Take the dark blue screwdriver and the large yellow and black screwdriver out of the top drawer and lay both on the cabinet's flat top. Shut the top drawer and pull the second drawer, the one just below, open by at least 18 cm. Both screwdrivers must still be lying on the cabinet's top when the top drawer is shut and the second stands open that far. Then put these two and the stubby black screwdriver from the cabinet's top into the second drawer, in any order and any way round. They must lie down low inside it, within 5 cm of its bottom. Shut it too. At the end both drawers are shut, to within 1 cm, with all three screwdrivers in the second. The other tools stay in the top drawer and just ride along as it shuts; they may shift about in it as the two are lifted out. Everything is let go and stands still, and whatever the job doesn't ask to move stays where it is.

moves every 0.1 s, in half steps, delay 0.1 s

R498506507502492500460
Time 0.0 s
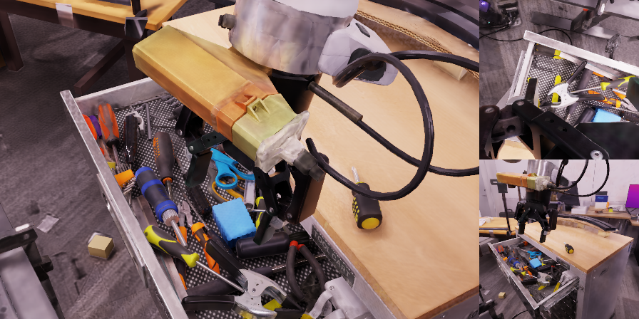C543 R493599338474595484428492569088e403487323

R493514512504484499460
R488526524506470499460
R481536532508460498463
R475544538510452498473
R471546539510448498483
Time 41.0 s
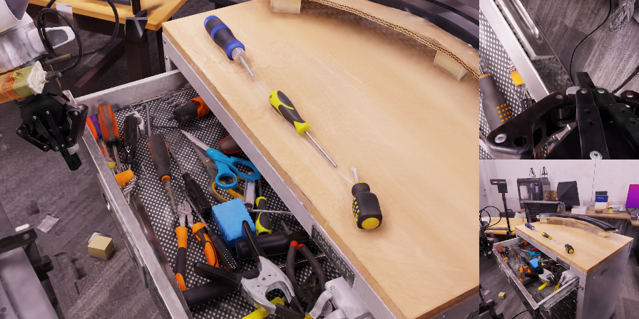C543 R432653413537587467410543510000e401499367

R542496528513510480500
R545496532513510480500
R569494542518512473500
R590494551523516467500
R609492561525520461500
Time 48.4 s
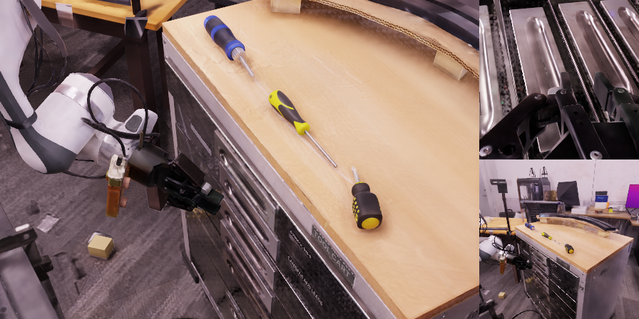C543 R487680417586524456482597518030e401555404

hold
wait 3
R510498508
R520498515
R527498518
R529500515
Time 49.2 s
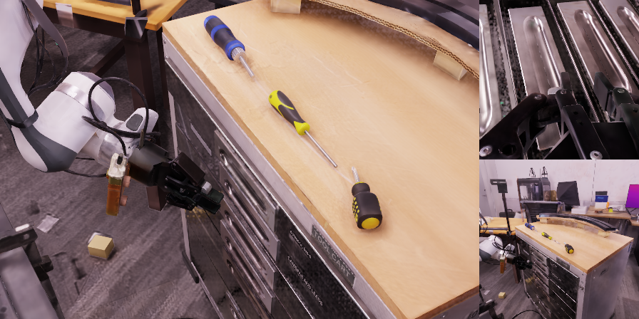C543 R488680418586525456482597518030e401555404

R528502513
R528502513
R528502513
R529502515
R529500515
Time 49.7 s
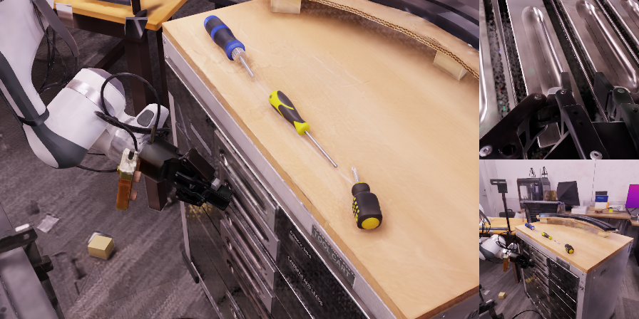C543 R492680420585526454481596519030e404557403

R536500520
R536498520499496496470
R536498520500496498470
R536498520501494496473
R530500519502494500483e504508501
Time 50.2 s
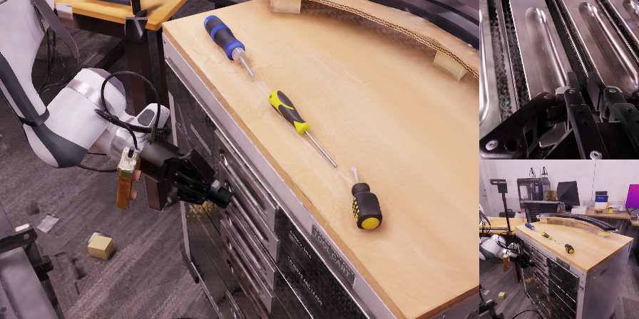C543 R492679419585524453483597517013e404557404

R528508520504492501491
R528508520504492501491
R528508520504492501491
R528508520504492501491
R528508520504492501491
R528508520504492501491
R528508520504492501491
R509508512504492501491
R492506502504492501491
R470506489504492501491
R451504479504492501491
R449504478504494501491
R440504474505494503491
R440504474507496502491
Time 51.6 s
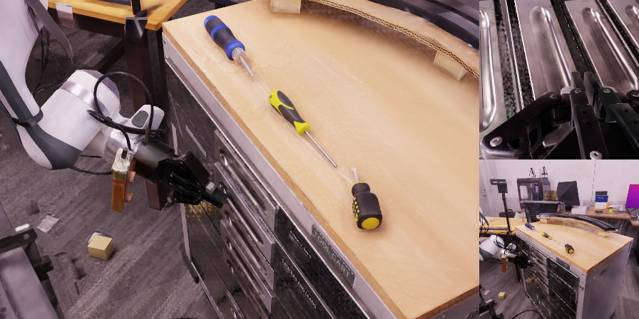C543 R489679418586522453483597515009e402557404

R440504474507496502491
R442502476507498504491
R451502479507498504491
R456502482507498504491
R459502484507500504491
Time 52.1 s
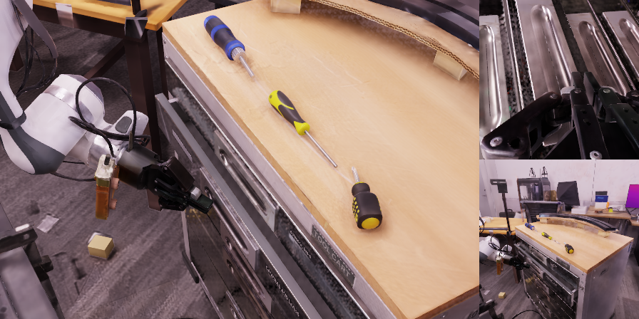C543 R483679415586522454483598515009e399555404

R459502484507500502491
R459502484507500502491
R457502484509500502491
R459502484509500502491
R464502487509500502491
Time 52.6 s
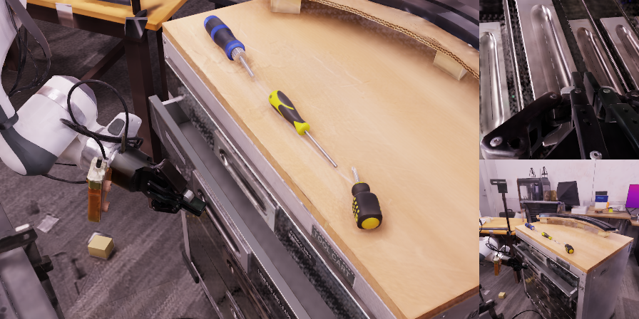C543 R480679413586522455483597514009e397553404

R468502490509500502491
R473502492509500502491
R476502494509500502491
R480502495507500502491
R485502498507500502491
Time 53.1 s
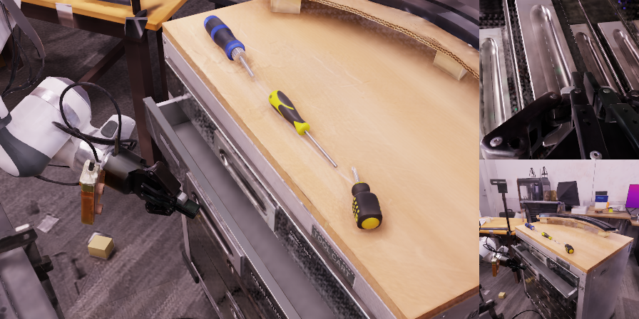C543 R477679412586522455483597515009e396552403

R492500502505500503491
R499500504
R502500508
R504500507
R504500509
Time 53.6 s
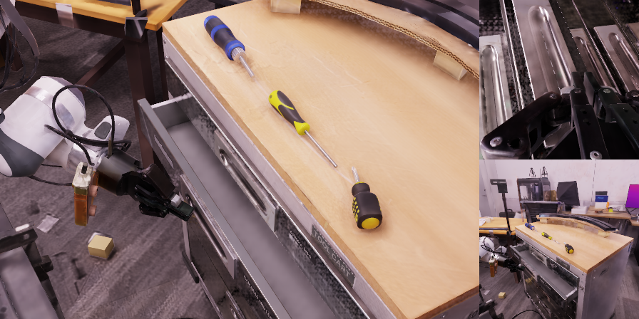C543 R475679410586524455483597518009e395551403

R506500509
R506500509
R506500509500498502515
R506500509500498502515
R506500509500498500515
R511494501497500497506
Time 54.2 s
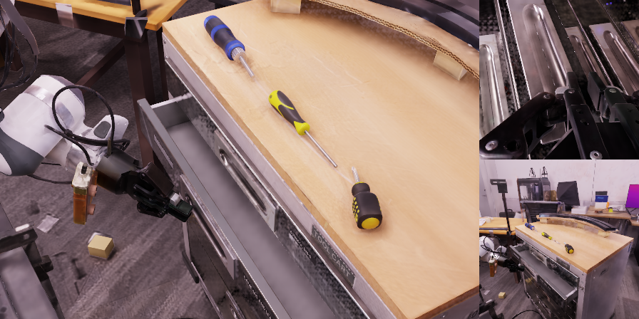C543 R474680412586526456481596520021e395550403

R514494497495500497500
R513494495495500497500
R513494495495500497500
R513494495495500497500
R514496497495500497500
R512496499
R510498499
